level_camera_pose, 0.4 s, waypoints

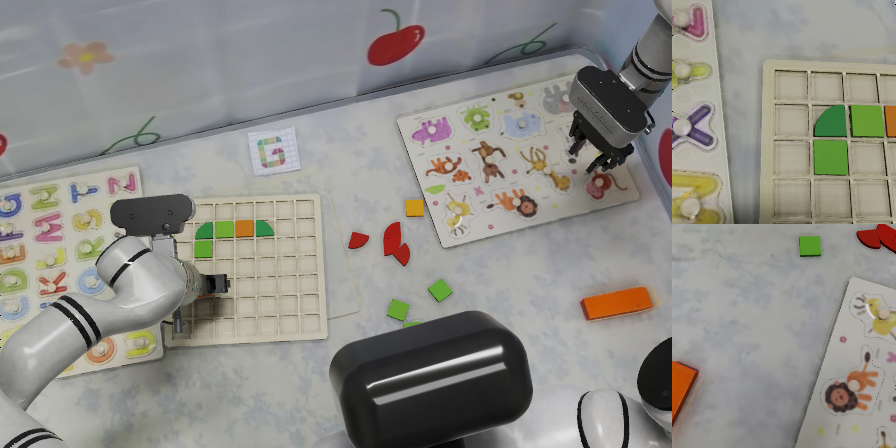R 339 1080 538, -14 98 -10, -60 0 80, 30. L -184 1176 380, 7 96 27, 99 -9 6, 24. Camera 1212, 0 93 37, 100 0 0
R585770385486598490440500580030 L454794345507596527599491506024

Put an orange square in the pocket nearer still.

R585770385487599490439500579030 L453795349507596527600492505019
